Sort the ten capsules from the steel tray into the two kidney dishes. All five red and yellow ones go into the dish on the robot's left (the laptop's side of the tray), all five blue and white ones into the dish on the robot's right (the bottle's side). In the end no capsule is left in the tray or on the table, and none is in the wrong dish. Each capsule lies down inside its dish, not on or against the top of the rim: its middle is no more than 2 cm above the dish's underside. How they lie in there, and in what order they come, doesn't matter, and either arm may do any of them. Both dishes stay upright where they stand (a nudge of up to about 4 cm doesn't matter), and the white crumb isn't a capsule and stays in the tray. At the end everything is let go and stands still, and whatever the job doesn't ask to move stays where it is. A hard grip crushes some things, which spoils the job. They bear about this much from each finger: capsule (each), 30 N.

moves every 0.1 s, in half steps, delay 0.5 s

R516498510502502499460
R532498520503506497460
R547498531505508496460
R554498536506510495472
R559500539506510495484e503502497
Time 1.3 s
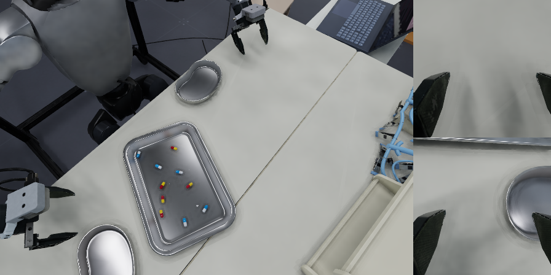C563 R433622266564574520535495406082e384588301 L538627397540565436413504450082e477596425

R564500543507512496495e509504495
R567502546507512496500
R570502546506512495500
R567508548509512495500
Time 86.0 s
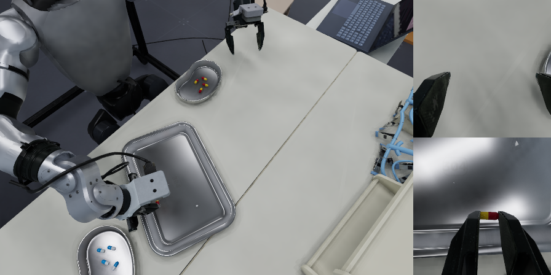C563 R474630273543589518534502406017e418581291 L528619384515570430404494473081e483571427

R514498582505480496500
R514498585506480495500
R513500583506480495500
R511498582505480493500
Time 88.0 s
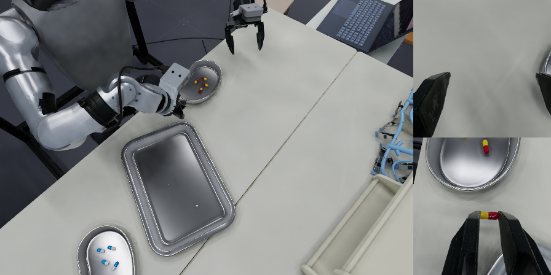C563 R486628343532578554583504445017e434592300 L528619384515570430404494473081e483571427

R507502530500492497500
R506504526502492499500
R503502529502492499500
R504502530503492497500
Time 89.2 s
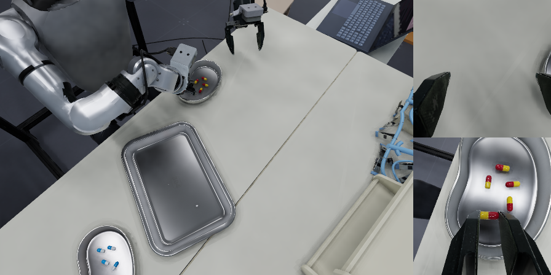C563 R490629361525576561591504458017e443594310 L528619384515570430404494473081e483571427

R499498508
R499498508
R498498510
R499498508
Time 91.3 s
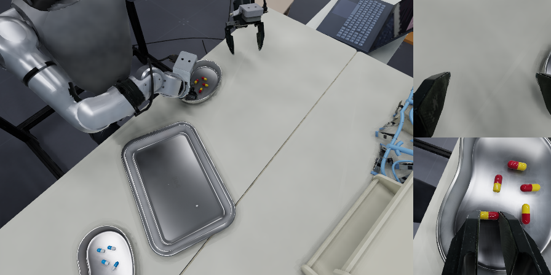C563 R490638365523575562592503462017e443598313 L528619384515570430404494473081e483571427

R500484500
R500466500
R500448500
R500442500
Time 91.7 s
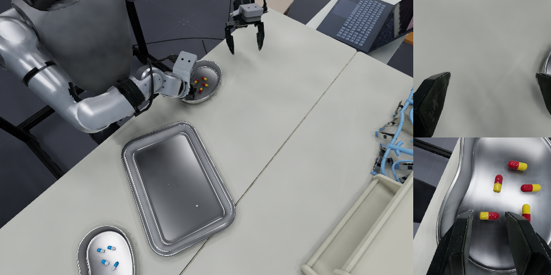C563 R490638365523575562592503462031e443598313 L528619384515570430404494473081e483571427

R492440484507500499540
R486440468513500497540
R481438459517500496537
R479436465519498495518
R485454482515496496507
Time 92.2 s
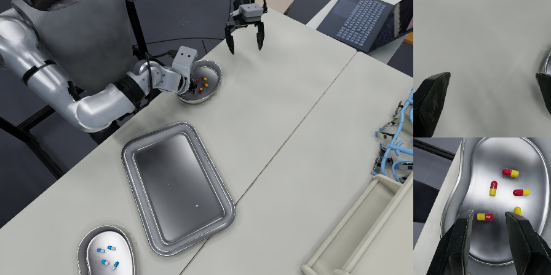C563 R490633364524575561592502461031e443596312 L528619384515570430404494473081e483571427

R492474496509496498500
R498488504
R501494502
R500494500
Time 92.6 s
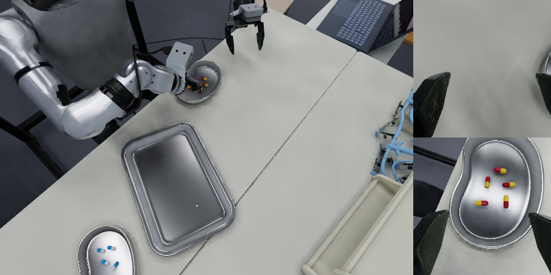C563 R488624358526571565592503460078e441593306 L528619384515570430404494473081e483571427

R502494499
R500494500
hold
hold
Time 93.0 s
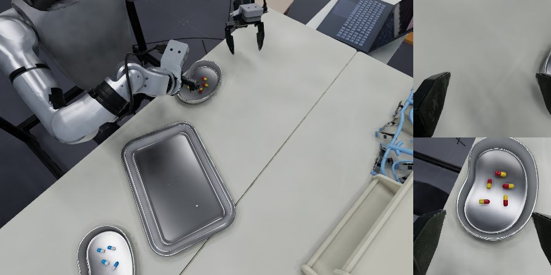C563 R487620356526568568592503462081e438592303 L528619384515570430404494473081e483571427

hold
hold
hold
hold
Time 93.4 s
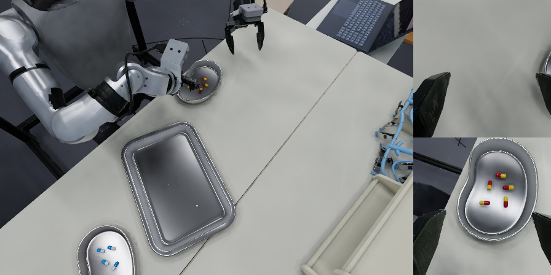C563 R487619356526568569592504462081e438592303 L528619384515570430404494473081e483571427

hold
hold
hold
hold
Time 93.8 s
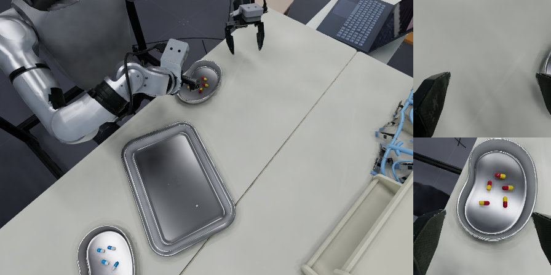C563 R487619356526568569592504462081e438591303 L528619384515570430404494473081e483571427

hold
hold
hold
hold
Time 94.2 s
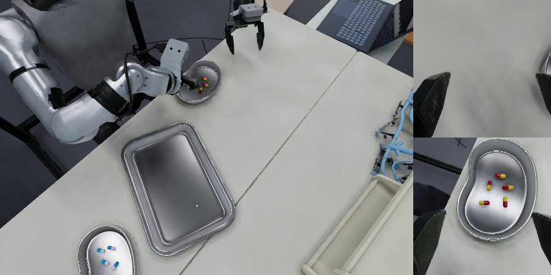C563 R487619356526568569592504462081e438591303 L528619384515570430404494473081e483571427

done
